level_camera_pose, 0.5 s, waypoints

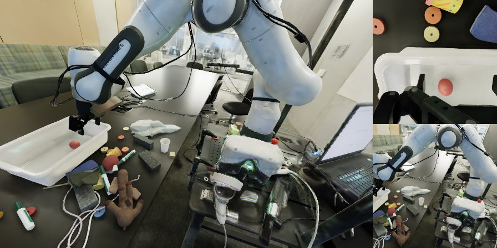R -387 405 509, -20 98 3, -22 -2 -97, 84. Camera 563, 8 52 85, 99 -15 0
R403601377480598503478498403084

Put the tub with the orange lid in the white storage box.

R425607375495600502456500410084
